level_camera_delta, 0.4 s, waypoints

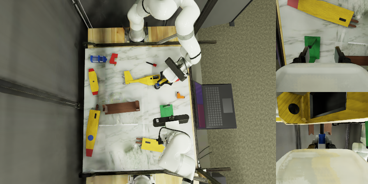R 151 1195 267, -77 26 -59, 61 0 -79, 16. L 170 1001 -75, 0 100 0, -99 0 -13, 55. Camera 1284, 0 98 17, 100 0 0

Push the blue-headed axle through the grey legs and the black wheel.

R500510500500500500484 L500500500500500500501
